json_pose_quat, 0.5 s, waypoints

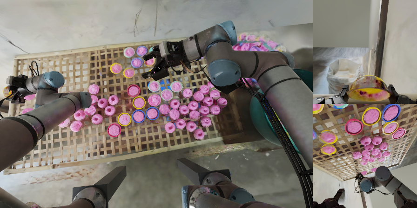R 541 0 277, -2 87 -50, -96 12 25, 85. L 566 676 68, 0 93 -37, 100 0 1, 70. Camera 262 -2 800, 24 -6 -97, -10 -99 4
{"right": {"position": [0.541, 0.000, 0.277], "rotation": [0.292, -0.523, 0.690, 0.405], "gripper": 0.085}, "left": {"position": [0.566, 0.676, 0.068], "rotation": [0.395, -0.582, -0.587, -0.401], "gripper": 0.070}}

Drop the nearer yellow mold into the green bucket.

{"right": {"gripper": 0.086}, "left": {"position": [0.563, 0.563, 0.152], "rotation": [0.176, -0.474, -0.753, -0.422], "gripper": 0.029}}
